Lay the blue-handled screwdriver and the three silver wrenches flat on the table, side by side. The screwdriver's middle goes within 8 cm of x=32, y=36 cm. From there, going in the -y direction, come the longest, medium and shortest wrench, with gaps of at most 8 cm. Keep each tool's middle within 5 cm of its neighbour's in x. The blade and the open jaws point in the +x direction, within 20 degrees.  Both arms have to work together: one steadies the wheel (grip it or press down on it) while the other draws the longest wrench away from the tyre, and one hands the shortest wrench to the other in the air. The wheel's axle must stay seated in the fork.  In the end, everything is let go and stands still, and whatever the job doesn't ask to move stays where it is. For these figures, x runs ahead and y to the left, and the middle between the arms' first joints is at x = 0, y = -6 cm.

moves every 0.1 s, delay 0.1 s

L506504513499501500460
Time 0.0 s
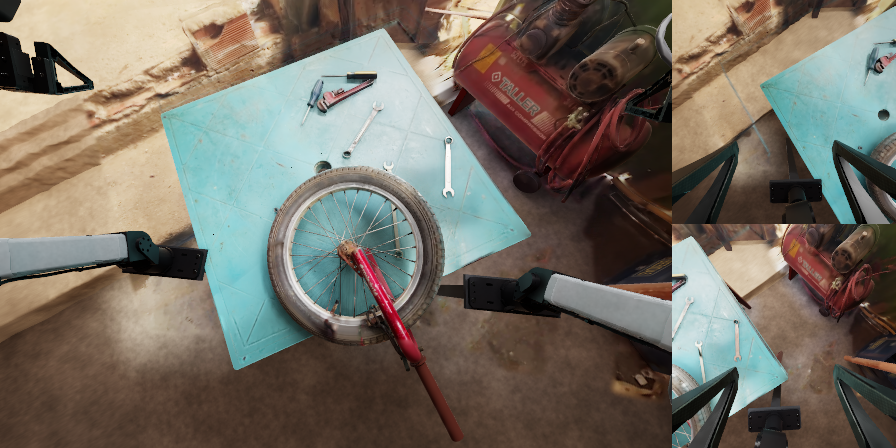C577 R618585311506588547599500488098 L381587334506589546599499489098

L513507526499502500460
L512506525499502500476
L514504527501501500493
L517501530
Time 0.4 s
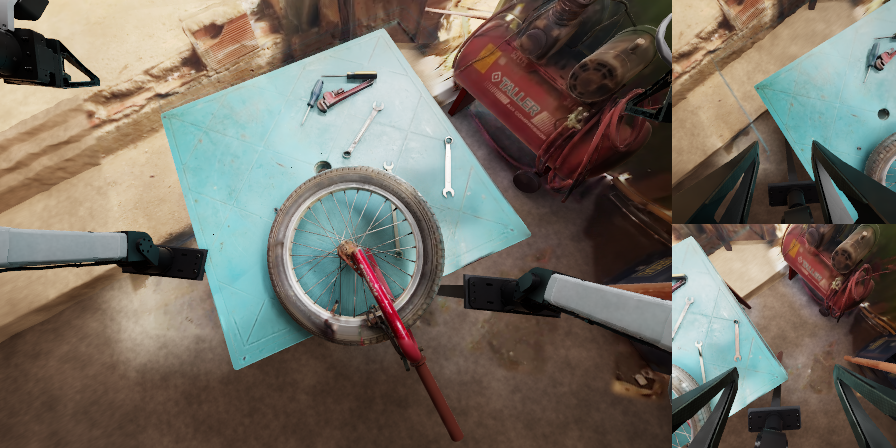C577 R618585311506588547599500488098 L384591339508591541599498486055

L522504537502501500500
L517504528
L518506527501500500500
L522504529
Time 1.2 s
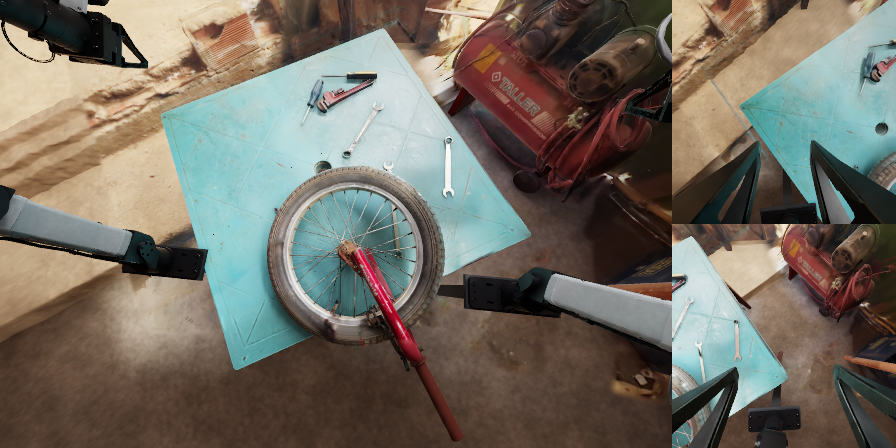C577 R618585311506588547599500488098 L397599356509591539598498481052

L531510529502501500500
L524509522
L524509521502500500500
L528509522503500500500
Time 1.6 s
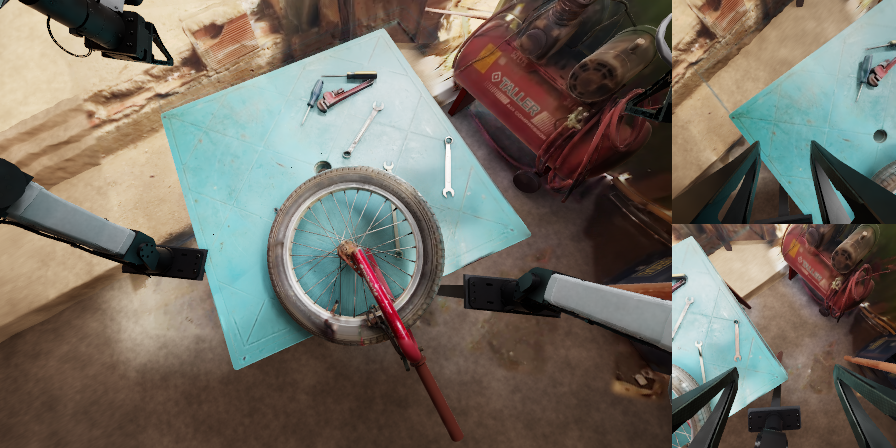C577 R618585311506588547599500488098 L406604362510592538598498479052

L534512524503501500500
L527511518
L526511517501500500500
L530510518
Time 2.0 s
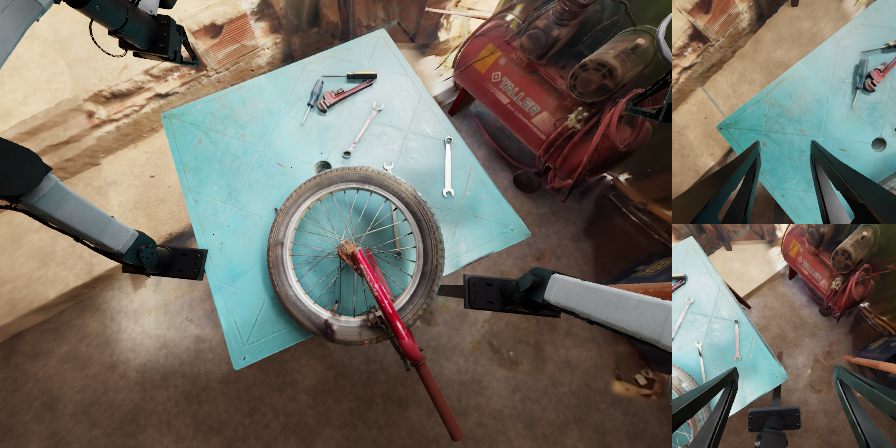C577 R618585311506588547599500488098 L415610368510592537597499477052

L536514520503501499500
L529513515
L528513513
L531513514503500500500
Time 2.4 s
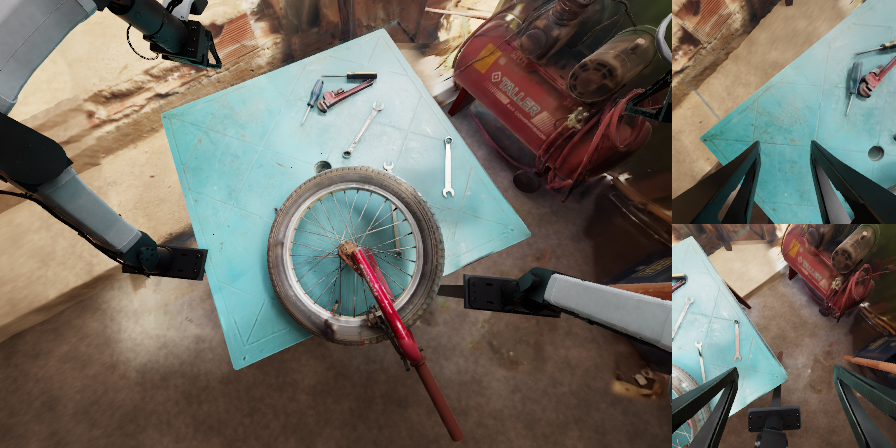C577 R618585311506588547599500488098 L425616372511592537597499475052

L538516514
L530514510
L529515509501500500500
L531514510
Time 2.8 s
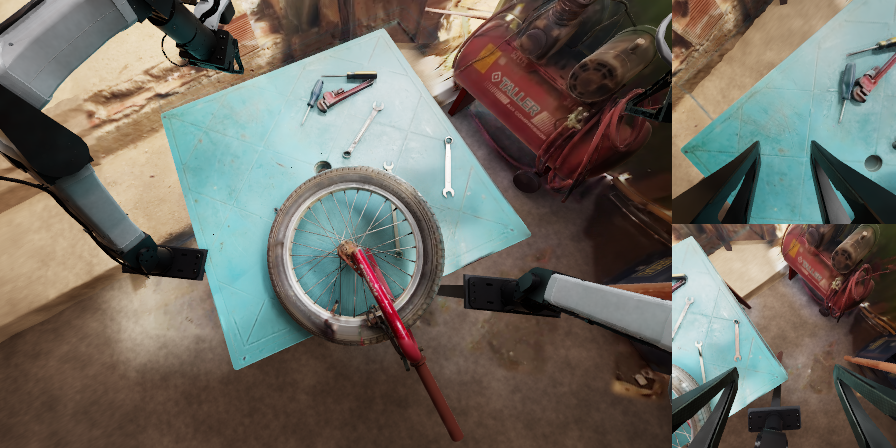C577 R618585311506588547599500488098 L434621374511592536596499473052

L537517511503501499500
L530516507
L529516506
L532516506503500500500
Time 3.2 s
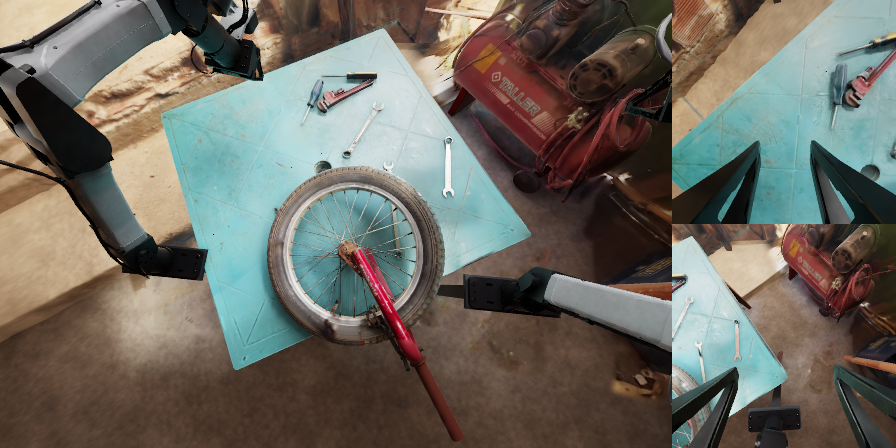C577 R618585311506588547599500488098 L445628375512593536596499471052

L538520505
L531517503
L529518502502500500500
L530517503
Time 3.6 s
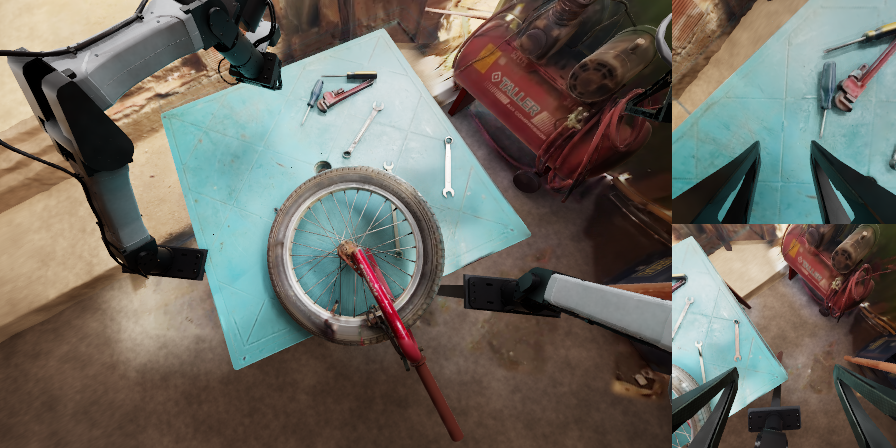C577 R618585311506588547599500488098 L455635374512593536595500469052

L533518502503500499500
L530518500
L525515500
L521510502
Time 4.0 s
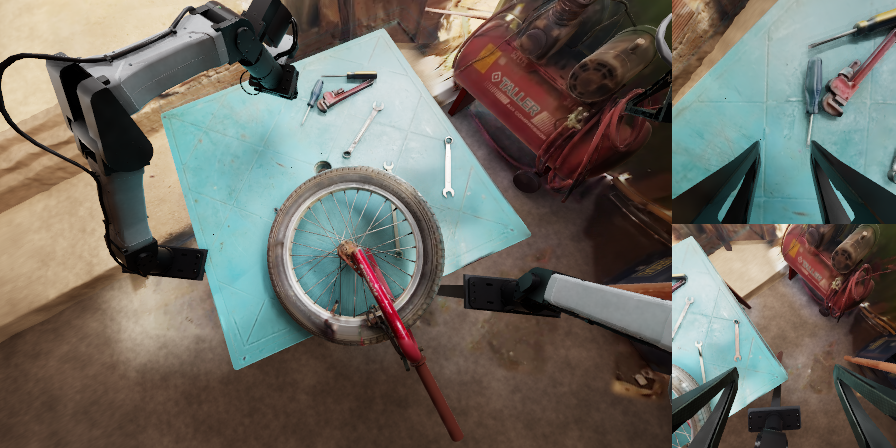C577 R618585311506588547599500488098 L463642373512593536595501467052

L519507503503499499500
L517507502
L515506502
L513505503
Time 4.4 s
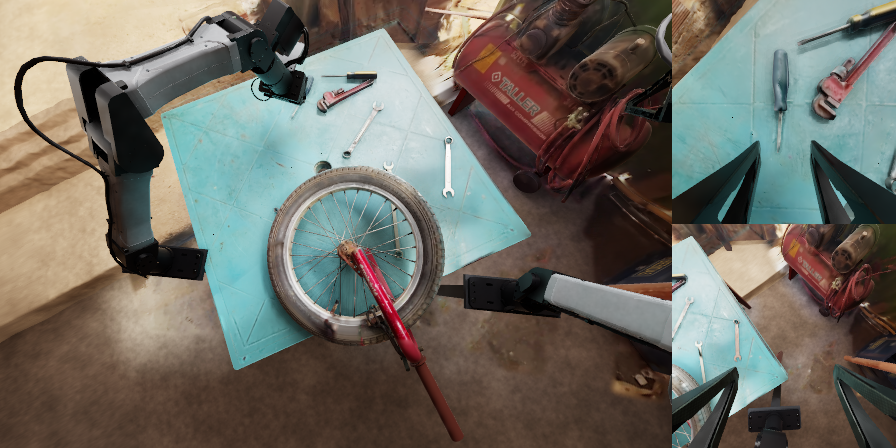C577 R618585311506588547599500488098 L468645372512592536595501468052

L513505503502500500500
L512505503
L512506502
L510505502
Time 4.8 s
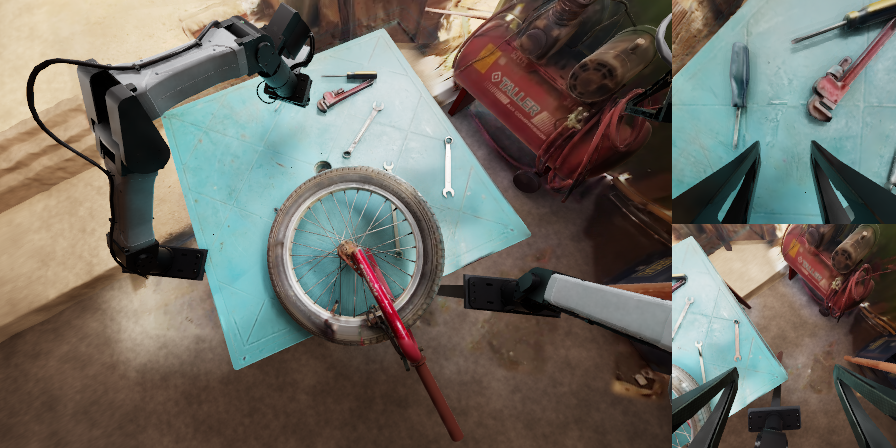C577 R618585311506588547599500488098 L470647372512592536594501467052

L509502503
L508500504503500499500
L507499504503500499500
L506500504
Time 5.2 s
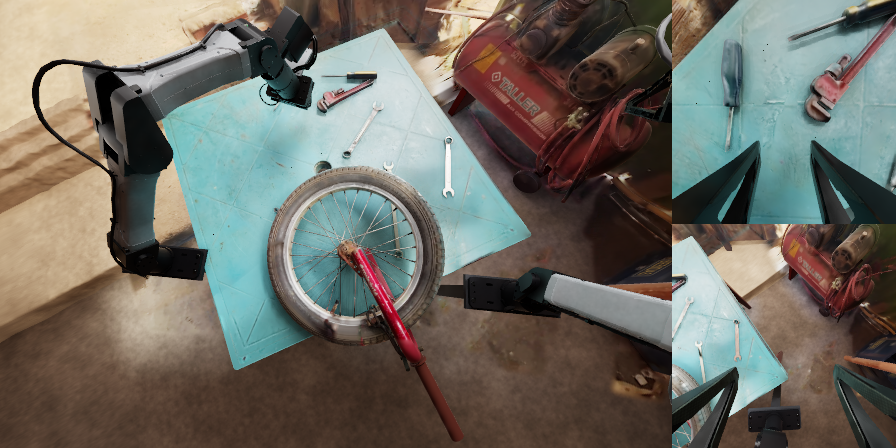C577 R618585311506588547599500488098 L471648372512592536594501467052

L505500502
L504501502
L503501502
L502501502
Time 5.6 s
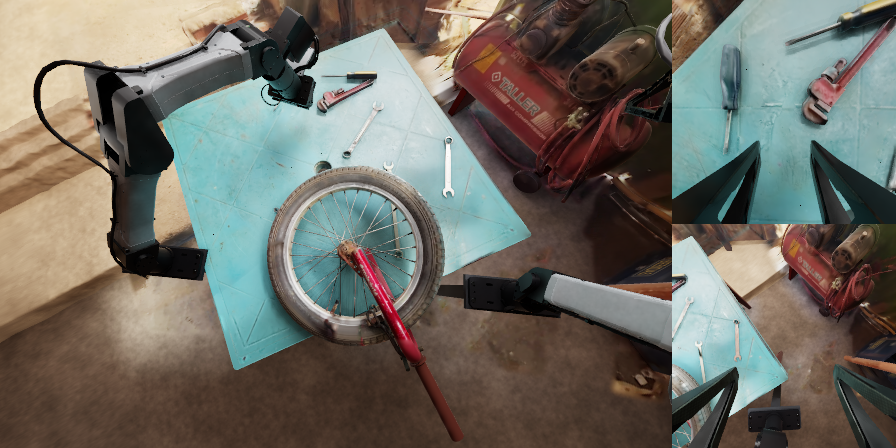C577 R618585311506588547599500488098 L472648372512592538594501467052

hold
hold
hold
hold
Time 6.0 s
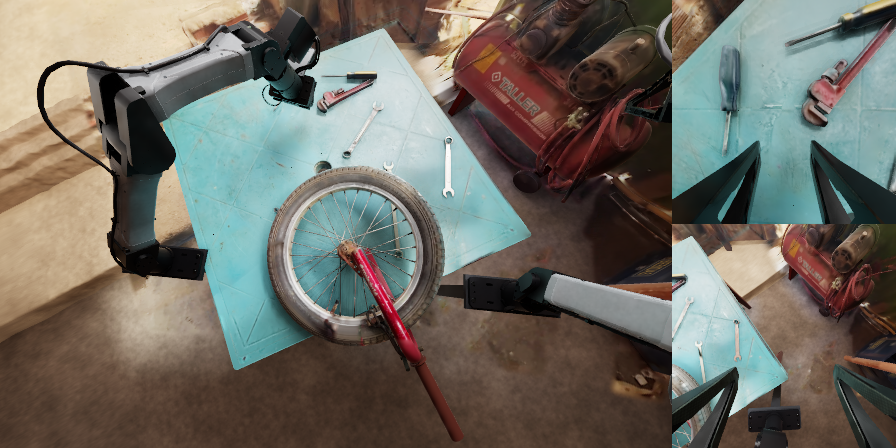C577 R618585311506588547599500488098 L472648373512592538594501467052

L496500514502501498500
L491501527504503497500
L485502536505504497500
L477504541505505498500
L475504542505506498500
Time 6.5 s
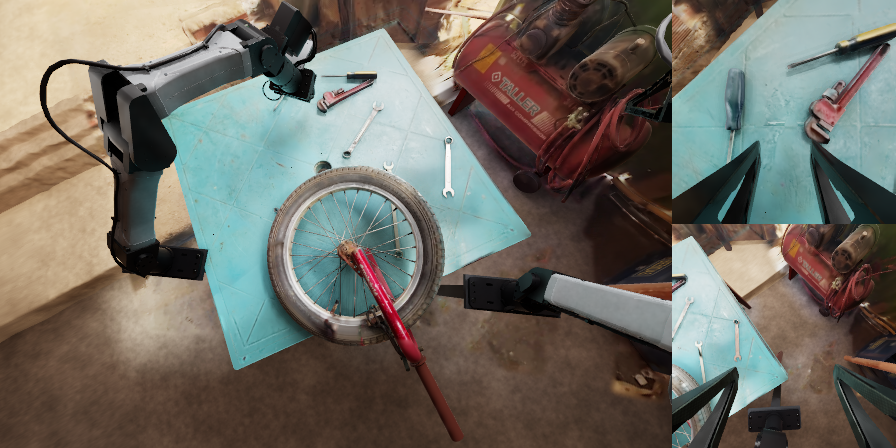C577 R618585311506588547599500488098 L472647381516588544594499466052

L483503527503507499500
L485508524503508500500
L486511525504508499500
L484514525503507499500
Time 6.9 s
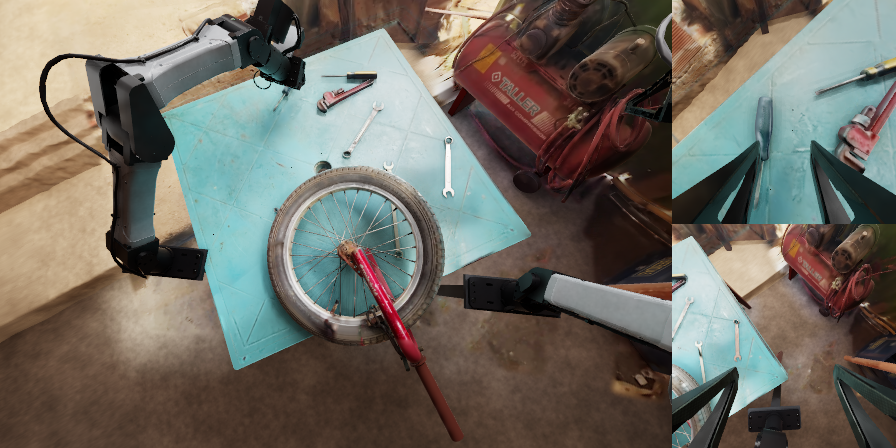C577 R618585311506588547599500488098 L466648392520584550593500464052

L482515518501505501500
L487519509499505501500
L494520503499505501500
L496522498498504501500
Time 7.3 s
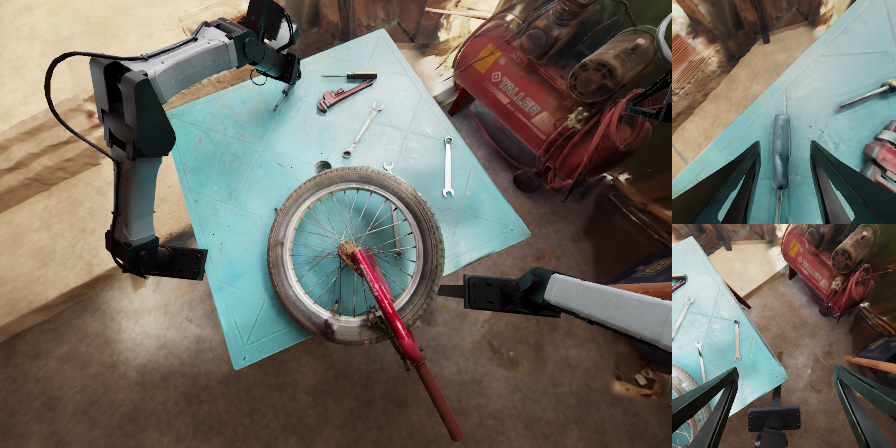C577 R618585311506588547599500488098 L463651399522582554592501462052

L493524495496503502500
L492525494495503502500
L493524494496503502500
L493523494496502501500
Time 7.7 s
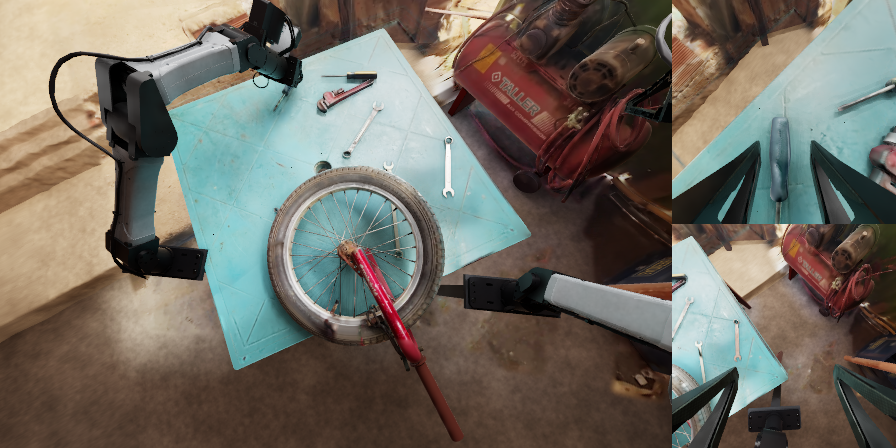C577 R618585311506588547599500488098 L464653400523581554592501460052

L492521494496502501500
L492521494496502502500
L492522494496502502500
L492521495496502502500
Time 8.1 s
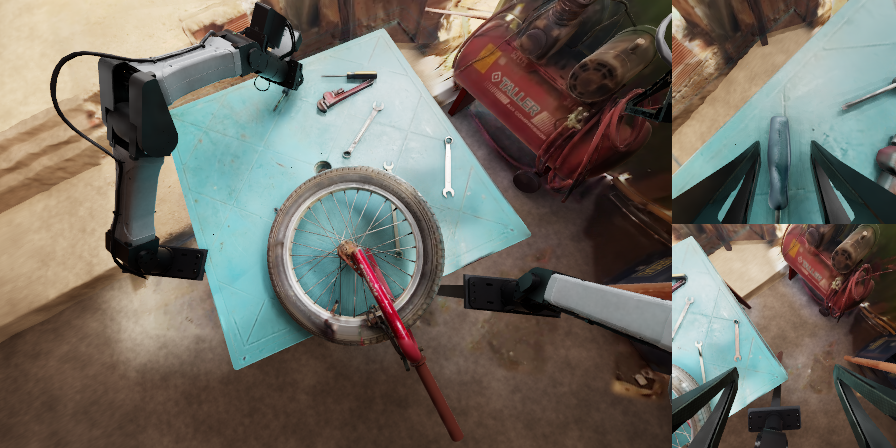C577 R618585311506588547599500488098 L464656400523581554592501460052

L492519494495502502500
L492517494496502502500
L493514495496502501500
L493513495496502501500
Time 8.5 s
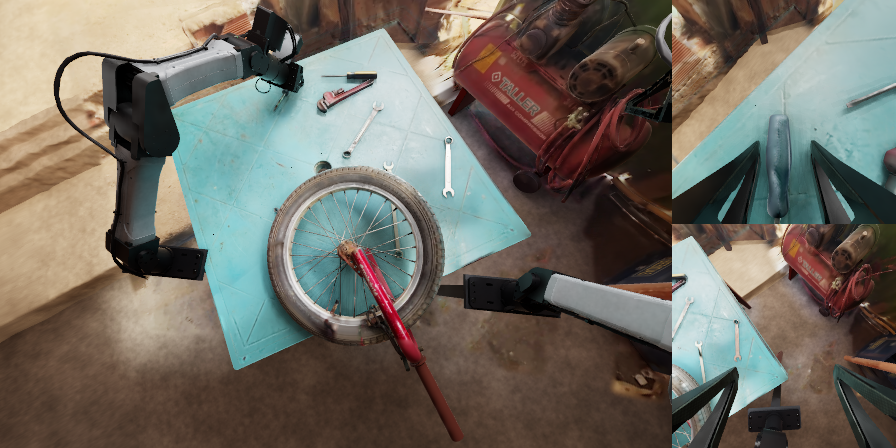C577 R618585311506588547599500488098 L464658400523581554592501460052

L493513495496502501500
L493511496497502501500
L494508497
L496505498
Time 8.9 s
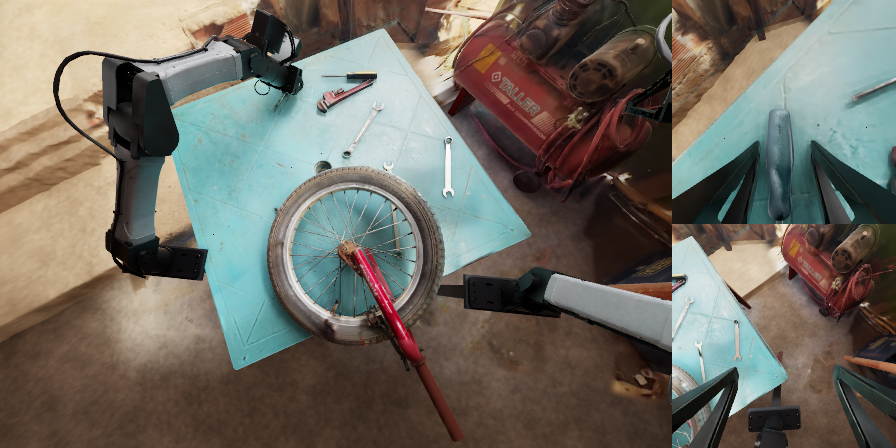C577 R618585311506588547599500488098 L463660399524582552591500459052

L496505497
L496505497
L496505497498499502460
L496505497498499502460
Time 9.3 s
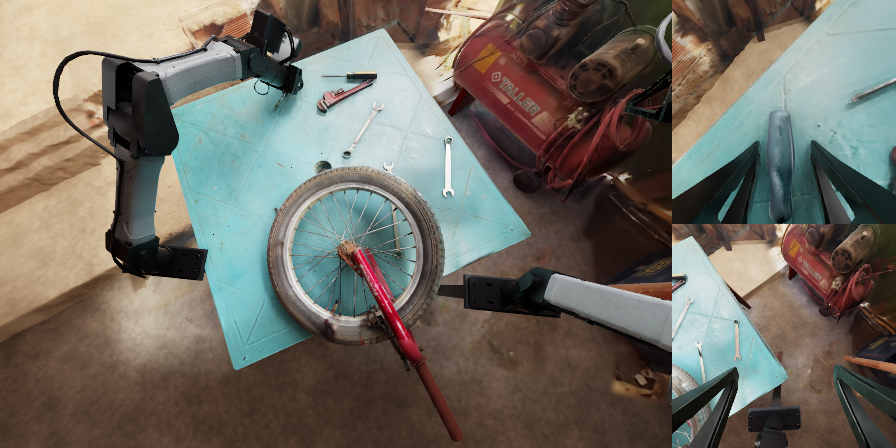C577 R618585311506588547599500488098 L463660399524582552591500458041

L497505497498499501469
L498504497498500501475
L498504497498500501475
L498504498499500501475
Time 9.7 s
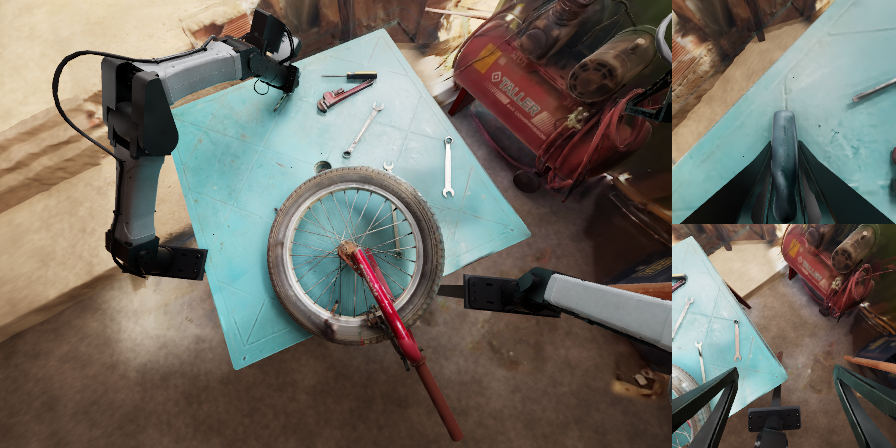C577 R618585311506588547599500488098 L463660399524582552591500458025

L498488498
L498474498
L495465494498508503490
L495457495499515502490
L494459495501521501490
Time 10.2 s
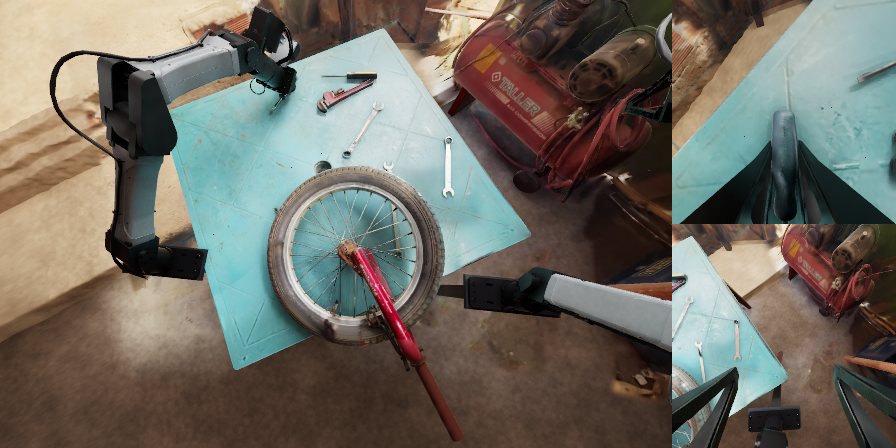C577 R618585311506588547599500488098 L460660395520587546590501457025

L497461497504525499490
L499463494505528498490
L500465490504530498490
L501465488504530497490
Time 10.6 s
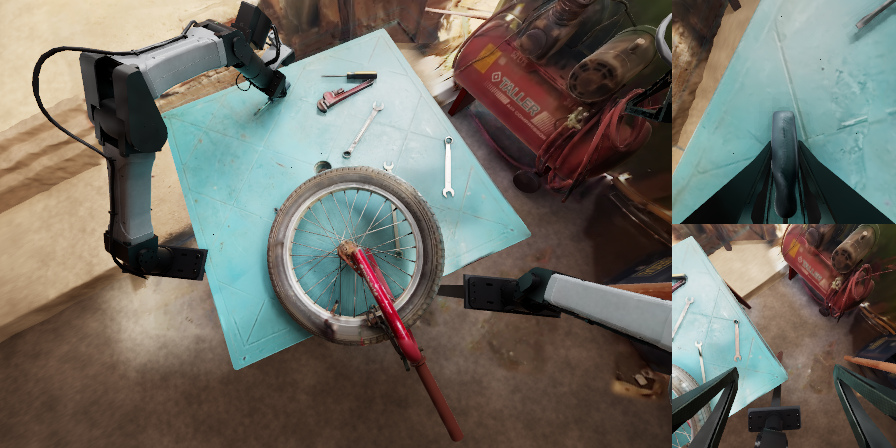C577 R618585311506588547599500488098 L453659389523592531578501437025

L502466488505531495490
L501465486506531493490
L501465486506531492490
L502464485506531491490
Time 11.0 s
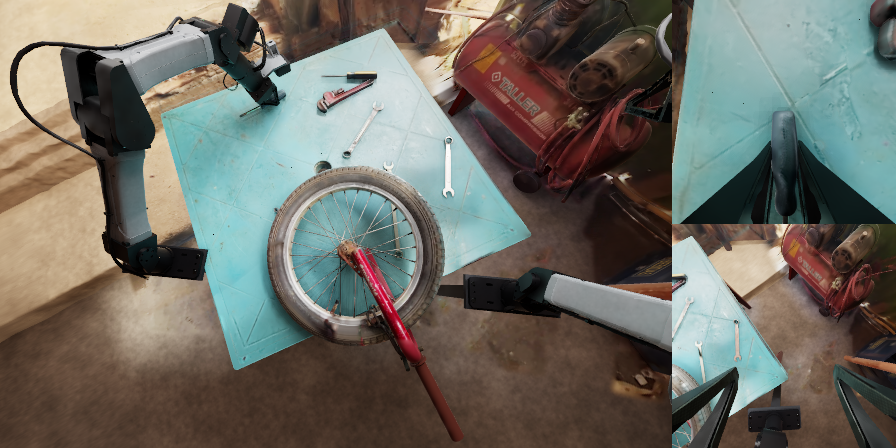C577 R618585311506588547599500488098 L449660382530594517558496418025

L503462486508531489490
L504460485509531487490
L504458485510531486490
L504456486511530484490
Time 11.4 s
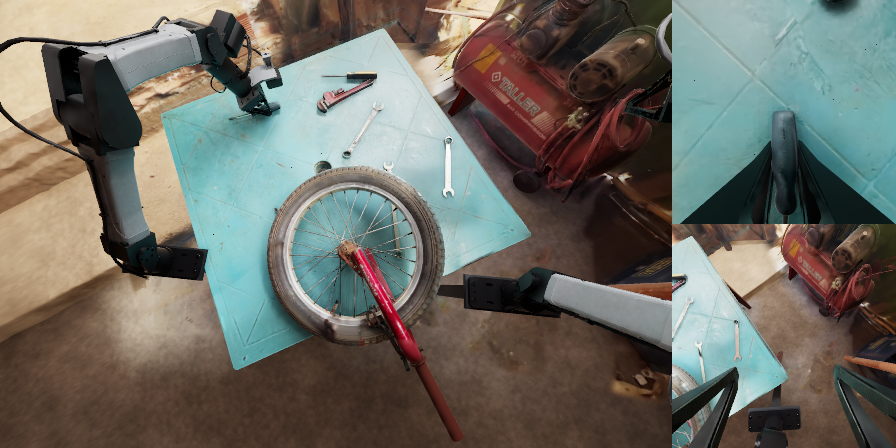C577 R618585311506588547599500488098 L445660375537593504536490407025

L505454488512530482490
L505460489514529480490
L506466489515527479490
L509476495513520483490
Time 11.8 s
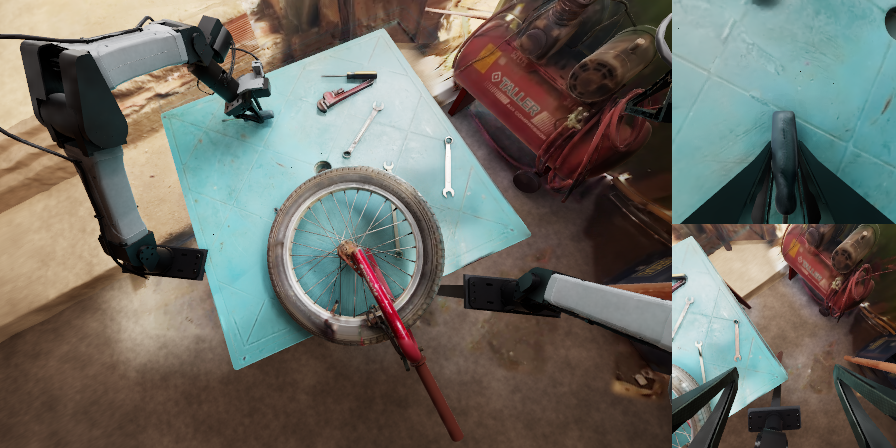C577 R618585311506588547599500488098 L442657367546588492510486401025

L513481504513513486490
L514482510513508489490
L513482510511505491490
L512484511510504492490
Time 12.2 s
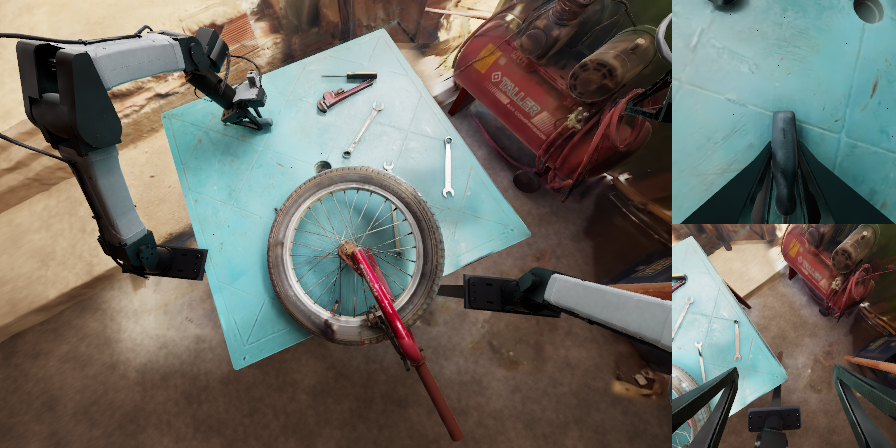C577 R618585311506588547599500488098 L442659362553584487494489401025

L512487511509503493490
L511490511508503494490
L510491511508502495490
L510493511508502495490
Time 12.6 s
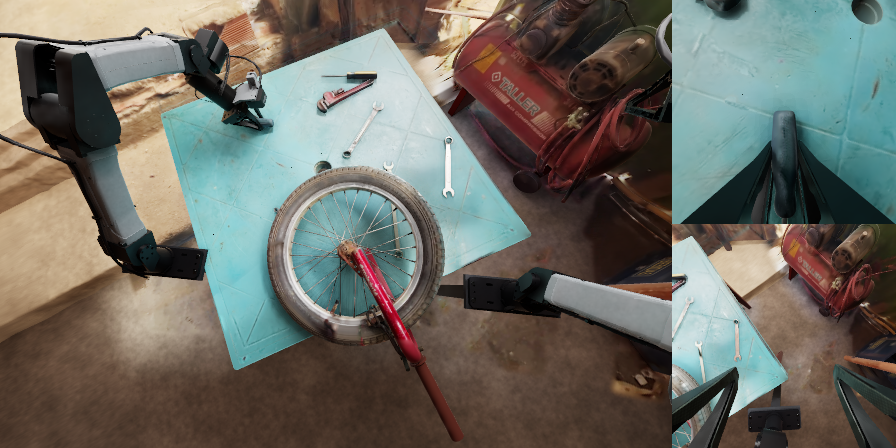C577 R618585311506588547599500488098 L442659362555583488493490401025

L509496510507502496490
L508496510507502496490
L507496509506502497490
L507496509506502497490
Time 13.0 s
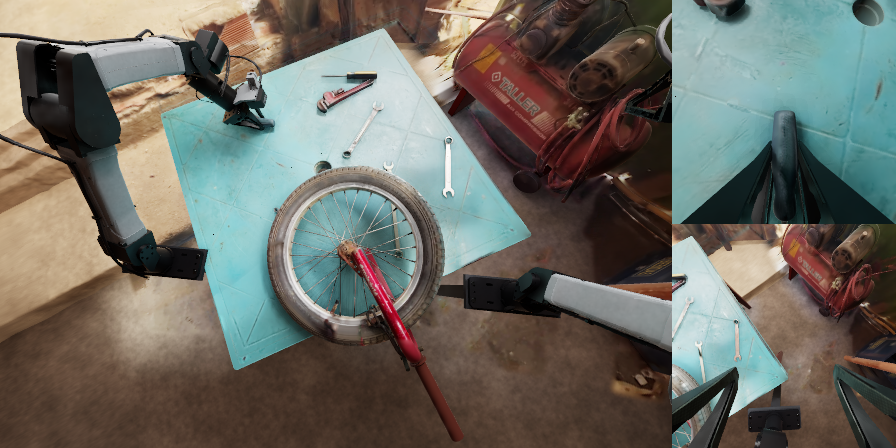C577 R618585311506588547599500488098 L443659363557582489492492401024

L507496509506502498490
L507496509506502498490
L507496509506502498490
L507496509506502498490
L506496506504502498490
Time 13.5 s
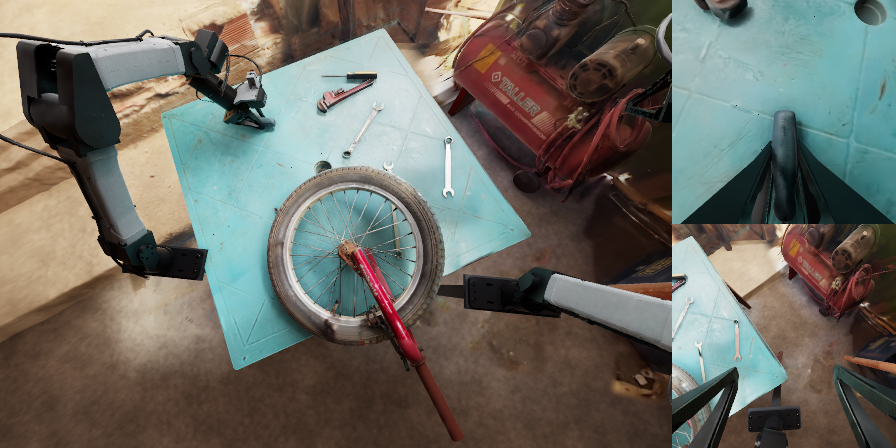C577 R618585311506588547599500488098 L443659363557581490492493401024

L504496504503501499490
L503496505
L502496503
L502496502
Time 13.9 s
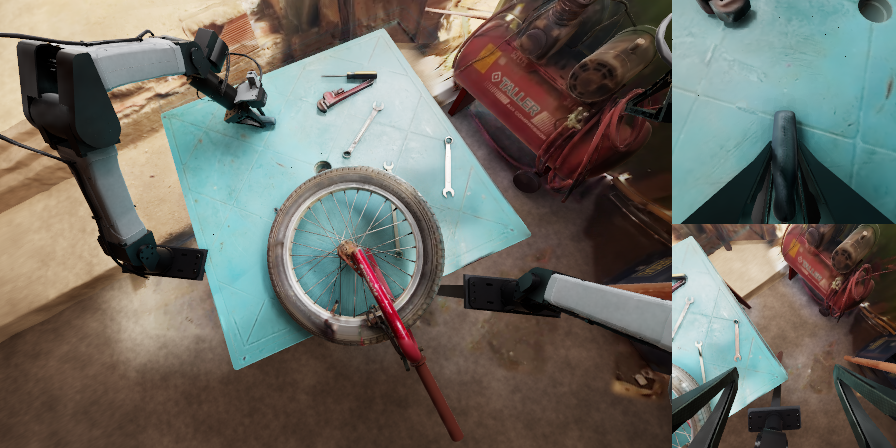C577 R618585311506588547599500488098 L443660365558581492491496400024

L502496502
L502496502
L502496502
L502496502
L502496502
L502496502
L502496502
L501497501
L501498501
L501498500
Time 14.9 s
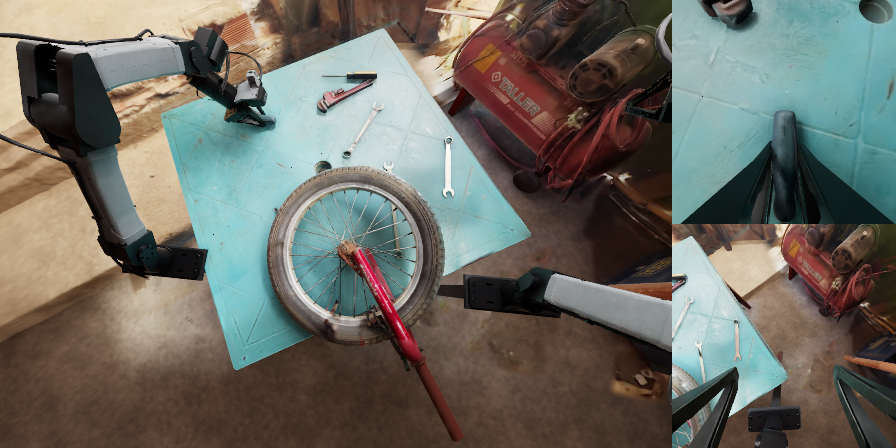C577 R618585311506588547599500488098 L444659365558581492491497400024

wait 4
R496510511500500499460 L500499500500500499528
R492520521501500498460 L500499500500500499528
R493519517500500498466 L500499500500500499521
R491522515499502498483 L500491500500500500500
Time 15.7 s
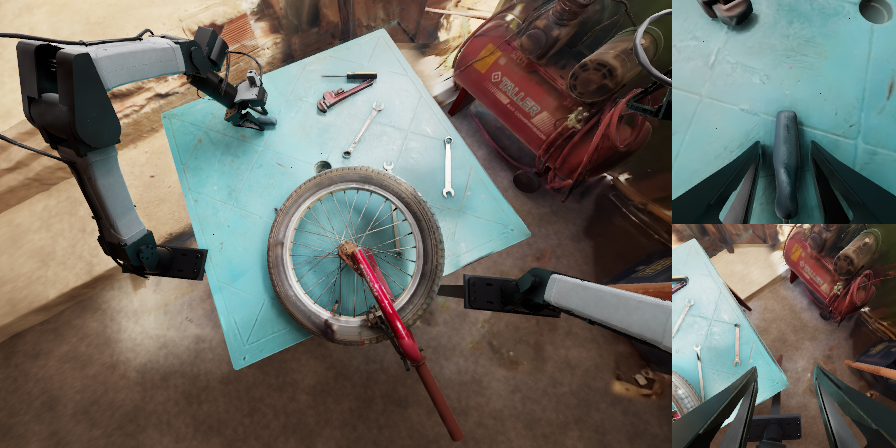C577 R616587315506587548600499490059 L444659365558581492491497400051

R488523520501502497493 L500483500
R484529523501502497500 L500476501500500501500
R489523515500503498500 L500479500
R488524513500504498500 L499481501502500505500
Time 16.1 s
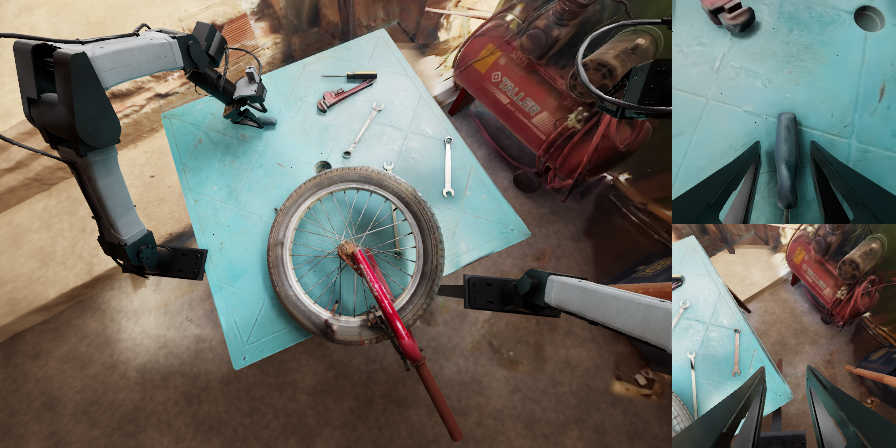C577 R612595322507586550600497492042 L444657366558581491491496401051

R485527516502503497500 L498482500503500510500
R480532517502503497500 L497482501504500513500
R486525510501503498500 L496485502504499512500
R485525508501504498500 L493487503504499513500
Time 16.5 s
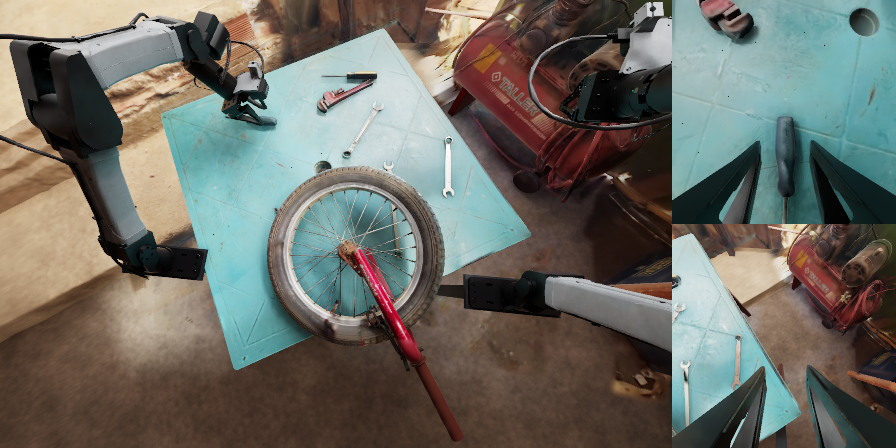C577 R605604328509585552600494492042 L445652365551585491490496401051

R481527510503504498500 L491489502503498514500
R475532510503503498500 L492490503504499516500
R483525505502504498500 L493493502503499513500
R484526502502504498500 L493496502503499513500
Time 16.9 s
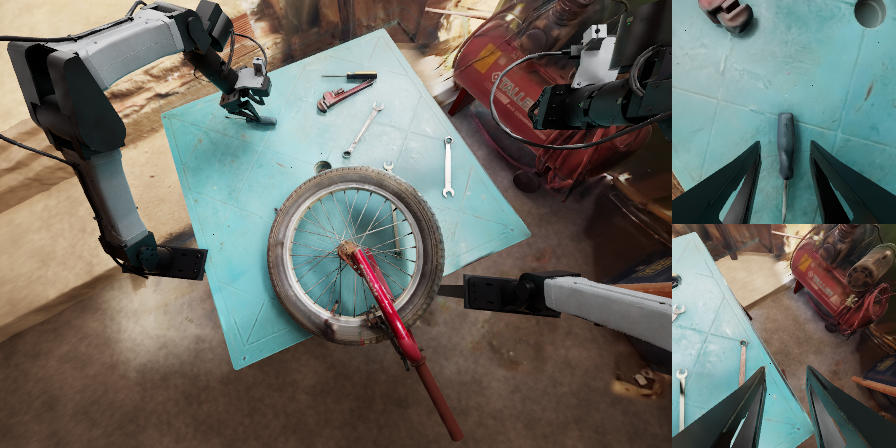C577 R598612331510583556599493492042 L444649366542590493490497401051

R481528502504504499500 L491499501502498513500
R475533501505503499500 L491500501501498514500
R483525499503503499500 L492502500501498512500
R483524495503504499500 L492506501497490509500
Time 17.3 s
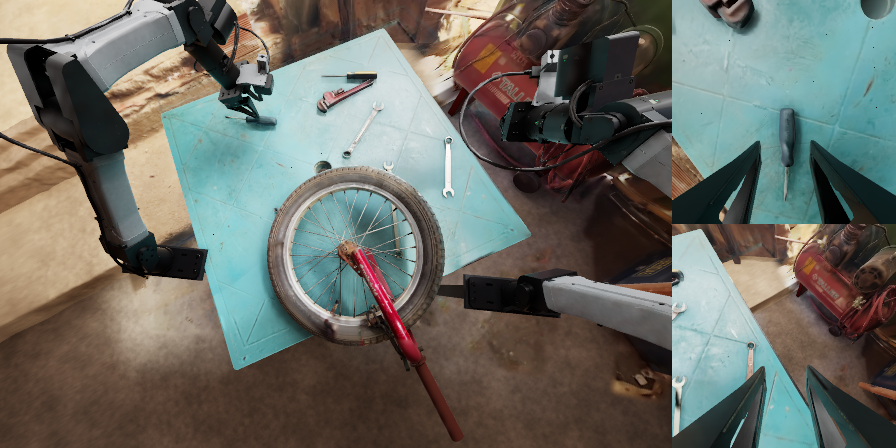C577 R590622332510580560599493492042 L444645366532595496490500401051

R480526495505504499500 L491510499493482507500
R475532492506503499500 L492510499491475506500
R484525493504504499500 L493511499492479505500
R486524489504504500500 L494511498490471505500
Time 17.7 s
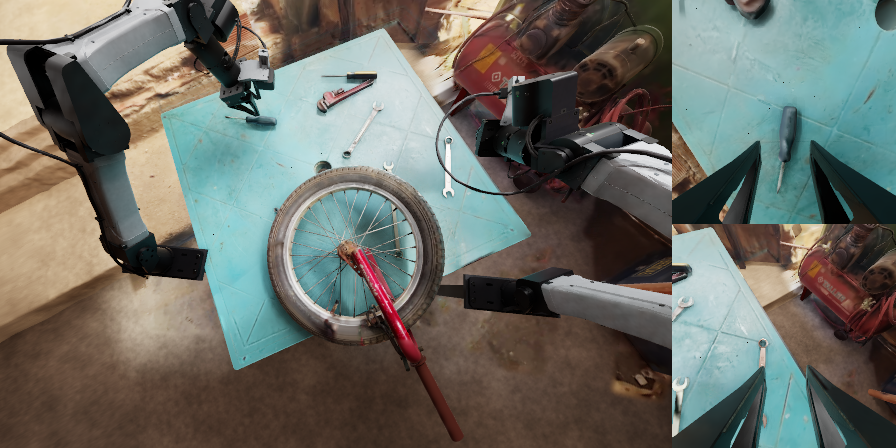C577 R581631331510576564600494493042 L443645367529596498505496400051

R484524487507504501500 L494510498488464505500
R482527483507503501500 L494511497486460505500
R487522485505504501500 L494511497487463505500
R492516487505504501500 L494511497488466505500
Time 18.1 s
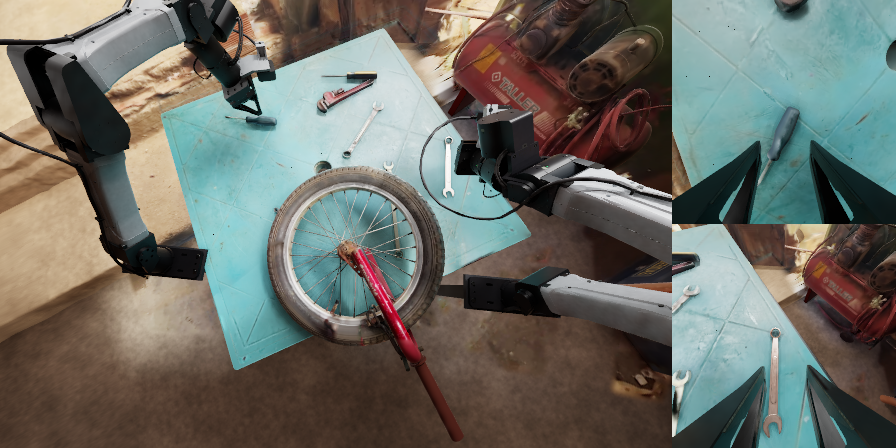C577 R574639327508572569600495493042 L443645367528596498536488407051

R494513489506504501500 L494510497488469504500
R496513488504503500500 L494511497489472504500
R498510490504503500500 L494511498491476504500
R498507493504503501500 L494510498492479504500
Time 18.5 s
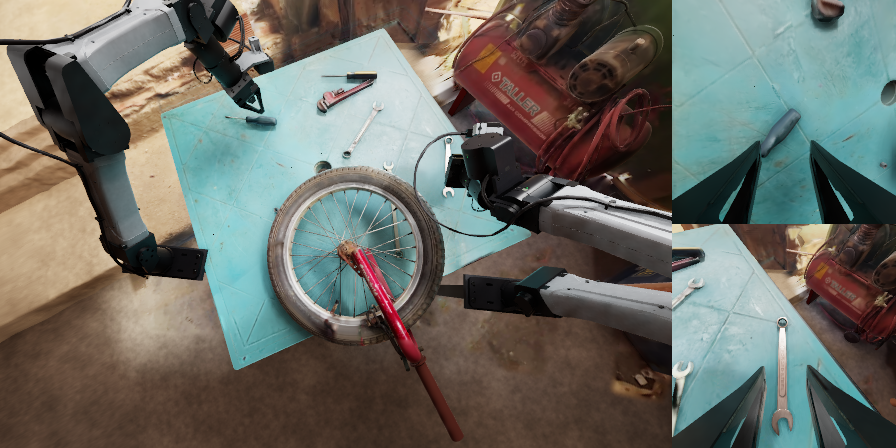C577 R571644323507570572600497492042 L443645367528596498559481421051

R499506493503503501500 L494511497492482504500
R499505494503503500500 L494511497493484504500
R498505494503502500500 L494511497493486504500
R498505494503502500500 L494511497493486504500
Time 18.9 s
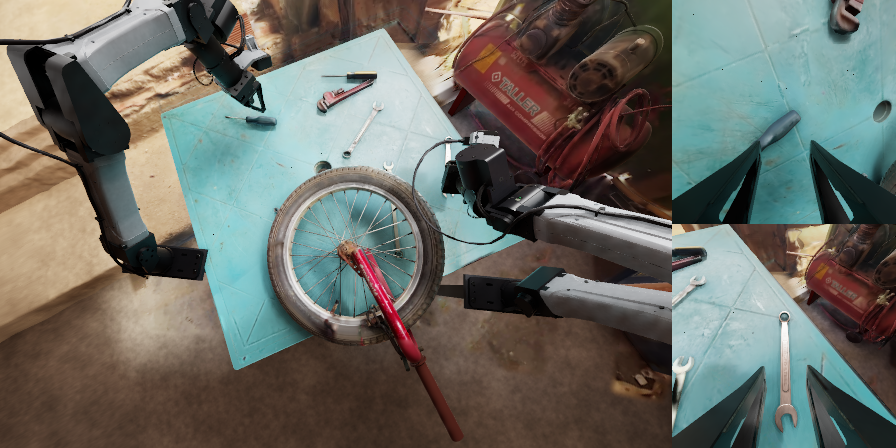C577 R570646321507567574600499492042 L443645366528596499573478435051

R499505495502502500500 L494511497494489504500
R500503497 L494511497489470504500
R501502499 L494510497483450505500
R502501499 L494511497478434505500
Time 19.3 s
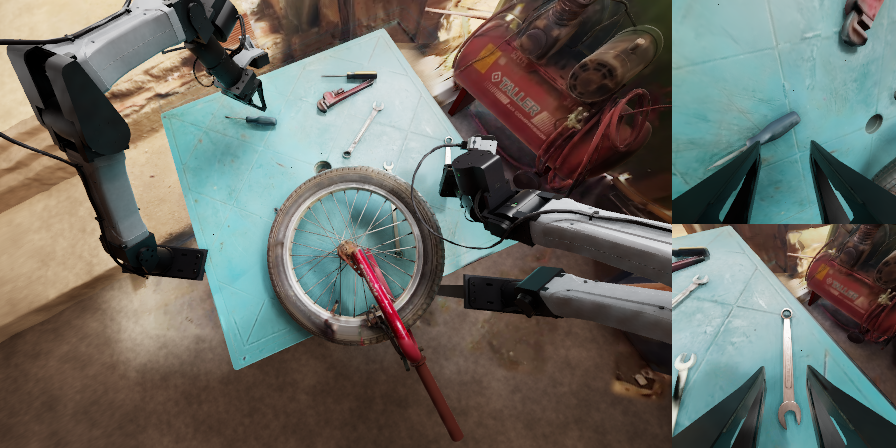C577 R569647320506567574600500492042 L443645366528596499584475452051

R502501499 L494510497476425505500
L494511498475421505500
L494511498475419505500
L495511498475419505500
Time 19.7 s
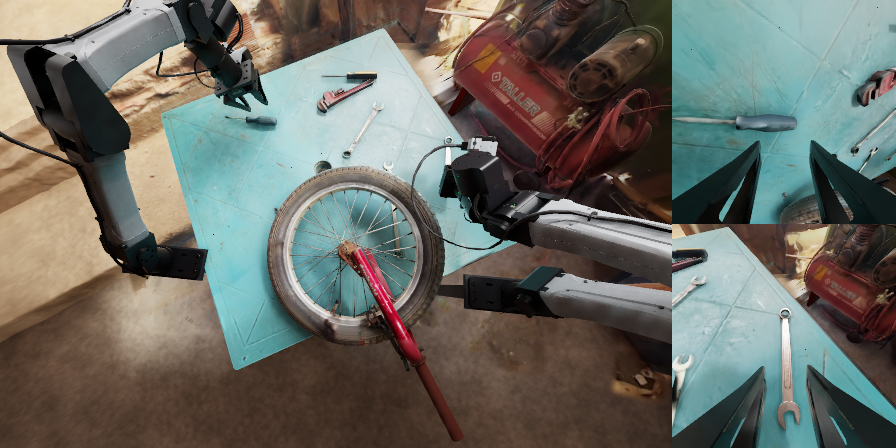C577 R570647320508566575600499490042 L443645366527596499594474522051

L494511497474418505500
L494511497474418505500
L494511497474417505500
L494511497480440505500
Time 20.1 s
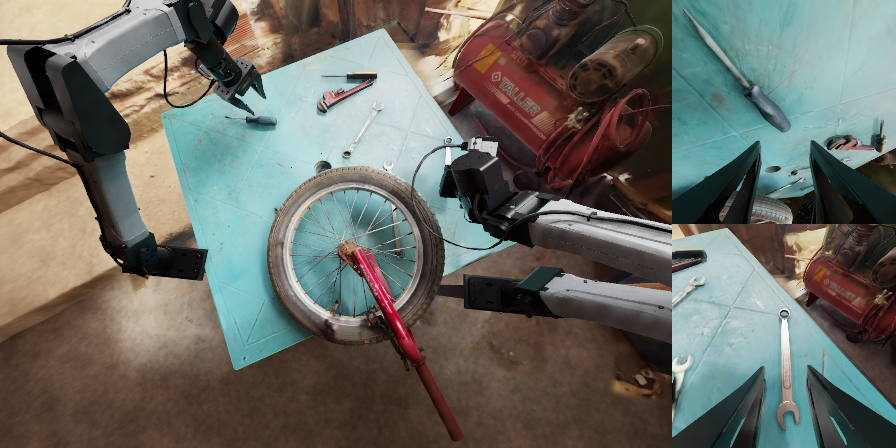C577 R570647320508566575599499490042 L443645365527596498557485581051

L494511497487463505500
L494511498492482504500
L494511498495490504500
L495511498496495504500
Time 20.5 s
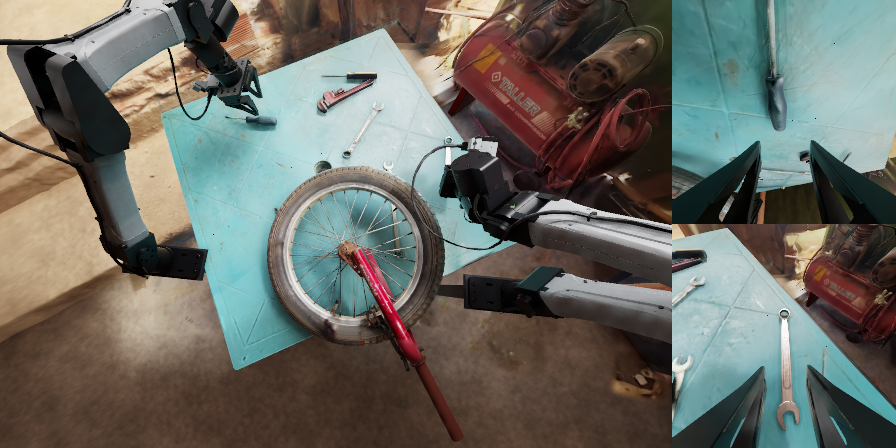C577 R570647320508566575599499490042 L443645365527596498513499599051

L494511497496497504500
L495510498497498504500
L496506499
L497502500
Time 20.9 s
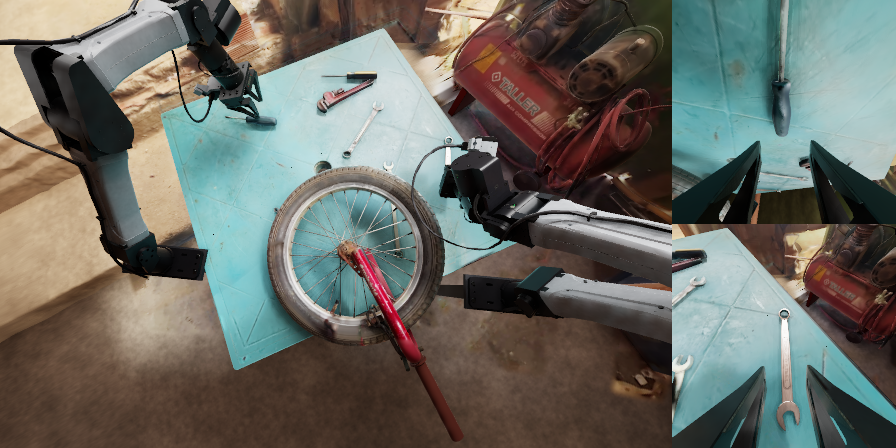C577 R570647320508566575599499490042 L443647364526597495509503600051

L498500500
hold
hold
hold
